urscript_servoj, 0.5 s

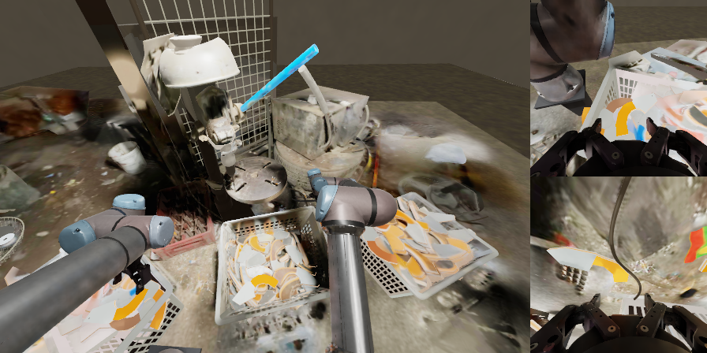R joints 86 -20 56 -95 -112 -211, 676 -327 87, -51 -34 -79, 55 -83 0, 87. L joints 91 -97 131 -91 -80 12, 211 488 362, -53 16 -83, 25 97 3, 88. Camera 76 5 1016, 72 5 -69, 5 -100 -3
servoj([1.4930, -0.3482, 0.9740, -1.6649, -1.9548, -3.6887]) # right
rq_move(2) # right
servoj([1.5858, -1.6951, 2.2930, -1.5911, -1.3916, 0.2157]) # left
rq_move(0) # left

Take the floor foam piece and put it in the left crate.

servoj([1.4957, -0.3328, 0.9666, -1.6742, -1.9558, -3.6953]) # right
rq_move(0) # right
